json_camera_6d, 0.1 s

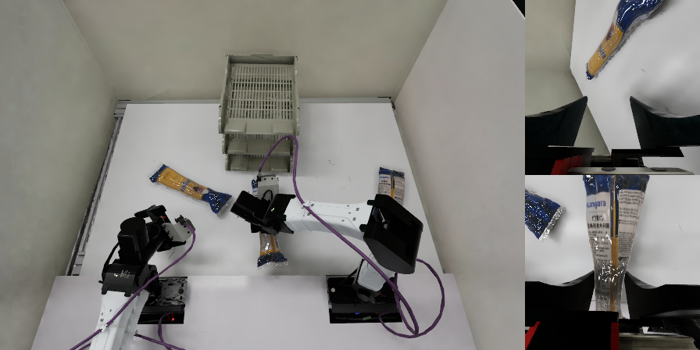R 15 141 925, -4 -5 100, 100 -9 4, 53. L -309 133 933, 21 -47 86, 40 84 36, 85. Camera 944, 0 -51 -86
{"right": {"position": [0.015, 0.141, 0.925], "rotation": [-0.090, -0.995, -0.050, 0.995, -0.092, 0.038], "gripper": 0.053}, "left": {"position": [-0.309, 0.133, 0.933], "rotation": [0.893, -0.264, -0.364, 0.397, 0.843, 0.362], "gripper": 0.085}}

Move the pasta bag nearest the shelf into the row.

{"right": {"position": [-0.001, 0.144, 0.957], "rotation": [-0.033, -0.995, -0.092, 0.999, -0.034, 0.010], "gripper": 0.013}, "left": {"position": [-0.309, 0.133, 0.933], "rotation": [0.893, -0.264, -0.365, 0.397, 0.843, 0.362], "gripper": 0.085}}
